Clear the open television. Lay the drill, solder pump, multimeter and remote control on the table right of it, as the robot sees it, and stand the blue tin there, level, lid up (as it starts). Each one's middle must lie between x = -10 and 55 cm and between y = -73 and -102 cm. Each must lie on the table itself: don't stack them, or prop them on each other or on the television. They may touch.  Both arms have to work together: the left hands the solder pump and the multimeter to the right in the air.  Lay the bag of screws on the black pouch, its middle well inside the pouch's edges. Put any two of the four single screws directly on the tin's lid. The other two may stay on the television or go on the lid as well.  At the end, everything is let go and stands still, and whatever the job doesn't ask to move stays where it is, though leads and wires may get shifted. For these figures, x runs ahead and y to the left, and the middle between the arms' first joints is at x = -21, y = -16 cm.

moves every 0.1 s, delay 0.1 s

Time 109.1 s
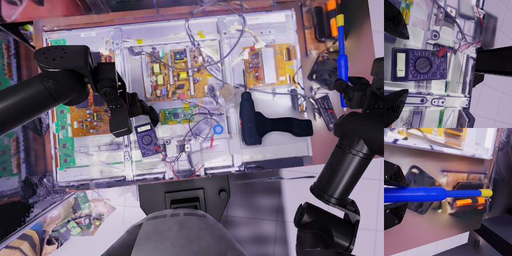C589 R640671299524578557595468504024e584628193 L460679249515585450404500472085e398584234

R559524495499519500490
R555526496499518500490
R544529497499515501490
R534531499499512501490
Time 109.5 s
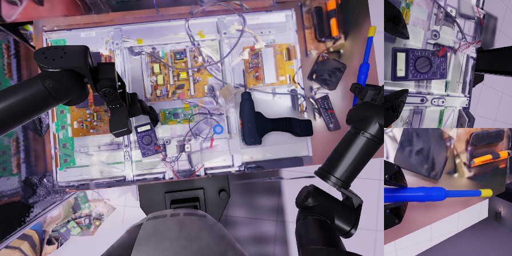C589 R664682296539579547592466480024e585625204 L460679249515585450404500472085e397584234

R521531499499507500490
R511531500500504501490
R505527500
R502522500
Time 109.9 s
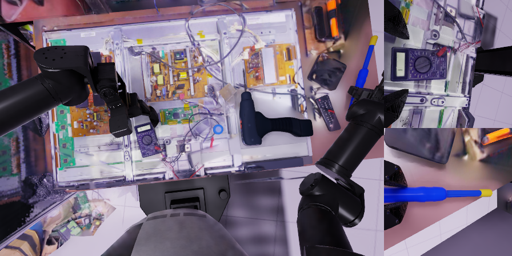C589 R671695295543580543590466472024e585622212 L460679249515585450404500471085e397584234

R501513501
R501508500
R501505500500500500519
R499504498500500500519
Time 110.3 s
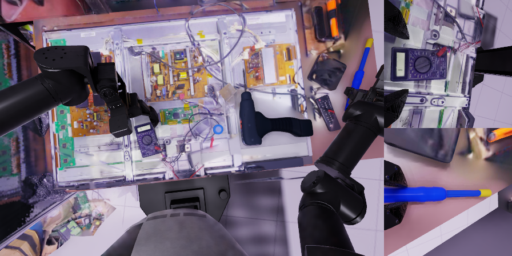C589 R672699296543579543590466472024e586622213 L460679249515585450404500471085e397584234

R498503498500500501517
R499501499500500500508
hold
hold
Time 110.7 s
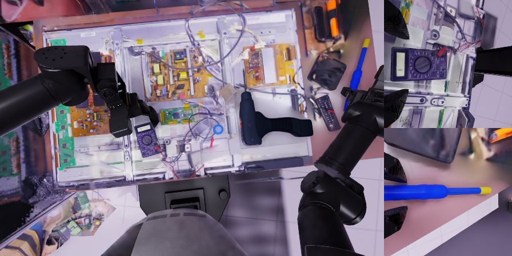C589 R672700296543579543590466472042e586622213 L460679249515585449404500471085e397584234

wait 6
R500489500 L500506500
R500479500 L501513500
R495468502500498500500 L501520501
R488464500500496500500 L501522501
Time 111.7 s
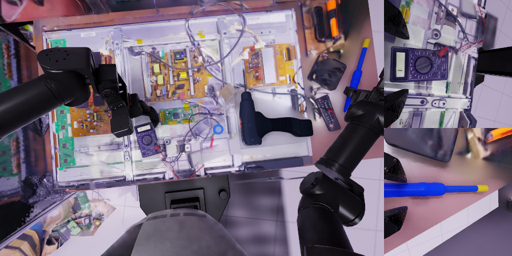C589 R671695295543580542590467472042e585623211 L460682249516585450404501471085e399586234

R477460499501492500540 L501521501500502500500
R468461496501490501540 L501518500
R457464493500486501540 L502513501500502501500
R449466492500484501524 L502510501500503501500
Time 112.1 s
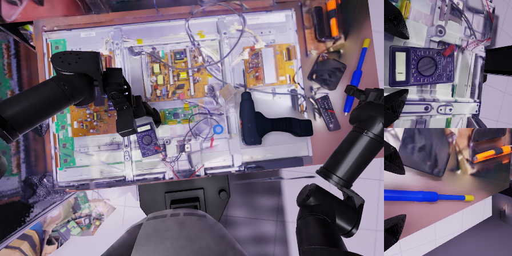C589 R661679294536580548593469482075e585625202 L460690249515585449404501473085e403591235

R444471489499482502512 L502505501500502500460
R442475489500481502505 L500502501500501500460
R441480488500481501500 L500501501500500500460
R438486488499481502500 L500500501501500500460
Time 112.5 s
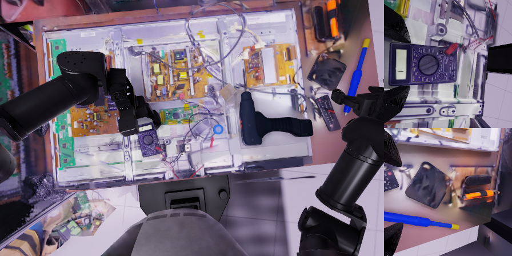C589 R638667290521581555596472506092e587627187 L461692249514585449403501475072e406592235

R435493487499480503500 L500500501501500500460
R435495487499479503500 L500500501500501501460
R434498486499479504500 L500493501
R434499487499479504500e492500478 L500487501
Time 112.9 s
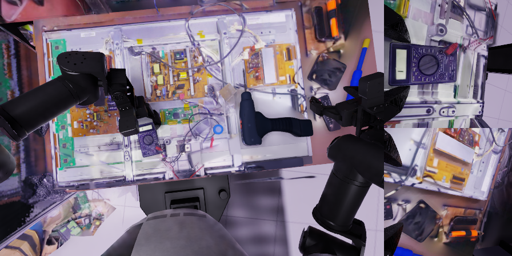C589 R612663286501582558591476533092e586626175 L461691249513585448403500475072e406592235

R434499486499479504500e493500481 L500480502
R434496487499479503500 L499477503e486491497
R434492487499479504500 L500477503e487492496
R434490487499478504500 L503479503
